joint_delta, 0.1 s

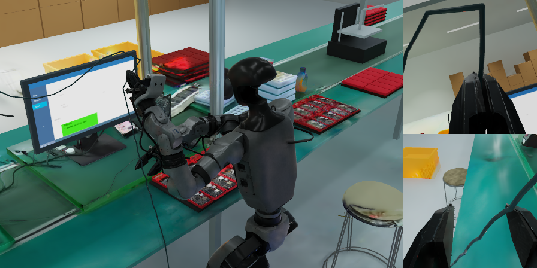R joints -98 28 45 40 52 30 11, 142 343 237, -11 96 -27, 99 11 -1, 47. L joints 1 76 83 -20 -71 35 -13, 216 315 508, 81 -13 57, 3 -96 -27, 3. Camera -796 1013 958, 64 -61 -47, -69 -72 0

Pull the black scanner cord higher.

R498499501501498498501456 L500500500500500500500497
